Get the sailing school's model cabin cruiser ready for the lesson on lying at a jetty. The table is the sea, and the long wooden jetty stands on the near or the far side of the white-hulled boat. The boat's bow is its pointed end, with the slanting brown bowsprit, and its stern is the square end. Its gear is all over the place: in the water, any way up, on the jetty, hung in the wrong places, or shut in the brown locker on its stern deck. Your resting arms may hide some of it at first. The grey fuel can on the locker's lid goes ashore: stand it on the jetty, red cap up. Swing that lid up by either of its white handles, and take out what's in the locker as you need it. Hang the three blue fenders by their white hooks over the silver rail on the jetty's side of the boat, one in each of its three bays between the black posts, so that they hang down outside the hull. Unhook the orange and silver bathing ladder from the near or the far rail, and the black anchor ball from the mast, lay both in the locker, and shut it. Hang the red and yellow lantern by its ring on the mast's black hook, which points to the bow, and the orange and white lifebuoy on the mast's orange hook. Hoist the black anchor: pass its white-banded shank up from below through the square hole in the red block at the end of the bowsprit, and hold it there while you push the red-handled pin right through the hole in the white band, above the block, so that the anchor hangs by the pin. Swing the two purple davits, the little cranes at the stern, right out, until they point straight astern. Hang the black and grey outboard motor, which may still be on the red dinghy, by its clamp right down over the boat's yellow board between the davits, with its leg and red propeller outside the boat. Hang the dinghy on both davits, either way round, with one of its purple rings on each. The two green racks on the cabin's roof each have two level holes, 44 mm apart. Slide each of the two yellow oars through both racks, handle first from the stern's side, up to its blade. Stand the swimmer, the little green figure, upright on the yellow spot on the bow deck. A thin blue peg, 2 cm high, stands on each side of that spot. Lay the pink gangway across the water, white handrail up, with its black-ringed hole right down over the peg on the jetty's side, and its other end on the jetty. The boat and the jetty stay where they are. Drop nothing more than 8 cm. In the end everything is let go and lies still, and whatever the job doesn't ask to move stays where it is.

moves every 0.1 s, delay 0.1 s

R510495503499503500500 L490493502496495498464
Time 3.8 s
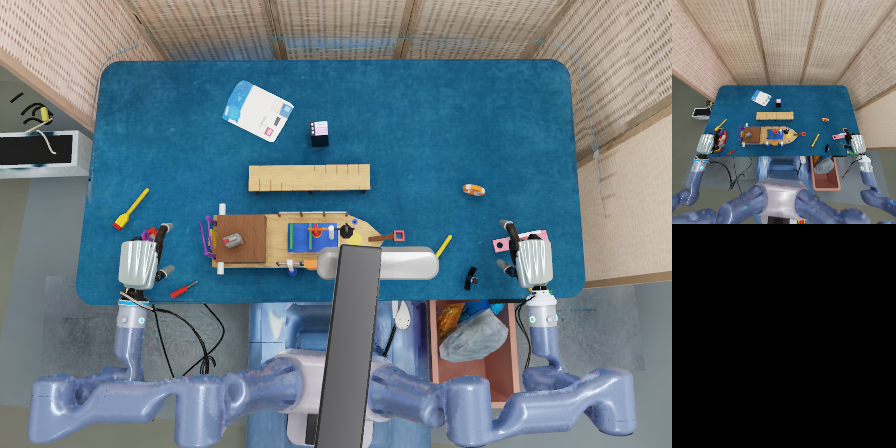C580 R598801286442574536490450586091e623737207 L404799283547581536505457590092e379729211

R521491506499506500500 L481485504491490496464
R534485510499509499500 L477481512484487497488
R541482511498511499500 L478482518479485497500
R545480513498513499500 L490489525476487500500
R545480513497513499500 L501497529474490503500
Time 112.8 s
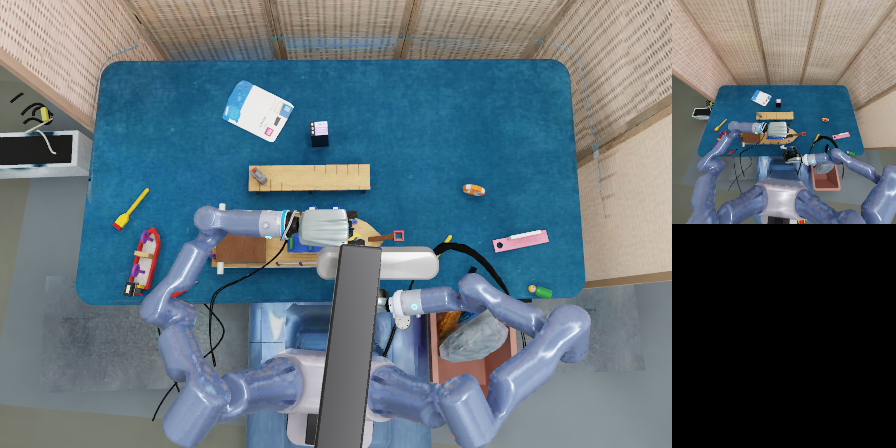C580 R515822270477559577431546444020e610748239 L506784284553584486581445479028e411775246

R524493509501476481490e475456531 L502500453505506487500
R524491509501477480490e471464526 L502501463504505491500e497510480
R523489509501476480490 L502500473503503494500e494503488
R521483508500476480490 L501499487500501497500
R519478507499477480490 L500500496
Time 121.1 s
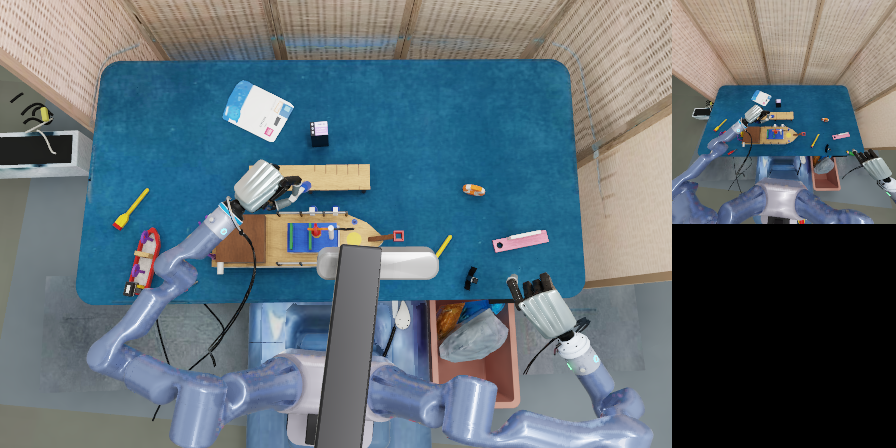C580 R602777262475580554430446548038e621730187 L475786313573567485552460575012e391767224

R544493497493526515500e490486477 L488548503486475501492
R544493497493526515500e488482479 L489546502487475502492
R544492498493526515500 L491540500490477502492
R543492498493526516500 L493534498493479502492
R542492498493526516500 L494526497495482501492
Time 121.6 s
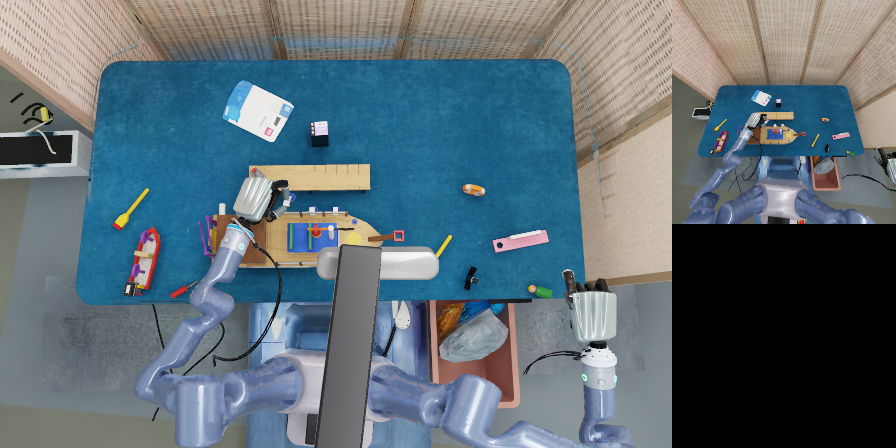C580 R626772261477580555483441579038e615720180 L469811314572569505512481597012e408786208

R541492497493526516500 L496520498496486500492e528512487
R540492498493526516500 L498510499498493500492e504502500
R539491498493526516500 L498505499500499504492
R536491498493525515500
R534491498493524514500
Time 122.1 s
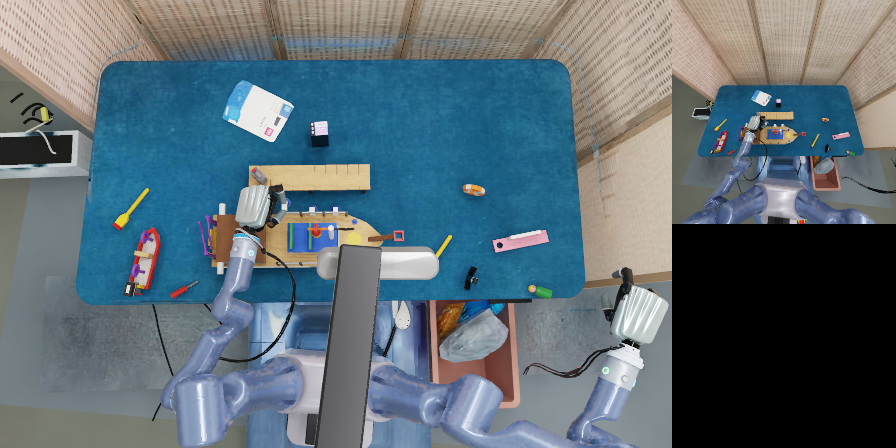C580 R644768261478581555532453582038e609704184 L468816313571570511500485599012e418791203

R526493499494519512500 Le488496507
R518494501496514508500 Le485494509
R508497501498507504500
R502499501
hold
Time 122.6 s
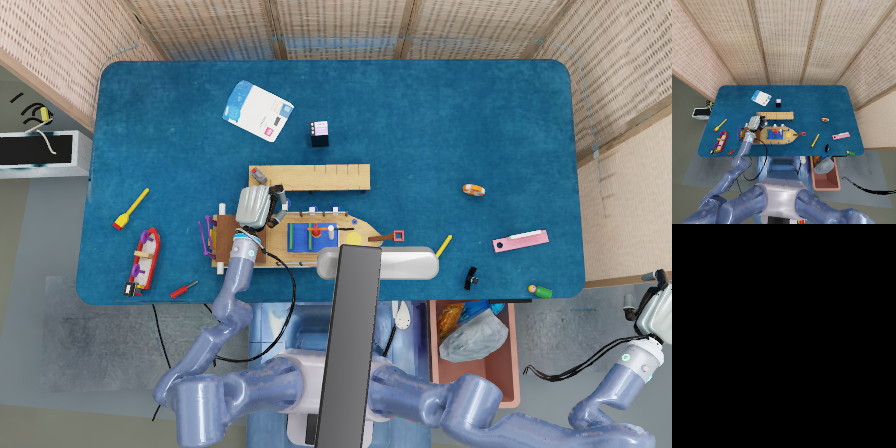C580 R654766260480582554558466574038e601692193 L468816313571570511500485599012e414790205

hold
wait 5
L499503500
L498505499500500498492
L497507499
L496508499500500499492e493496500
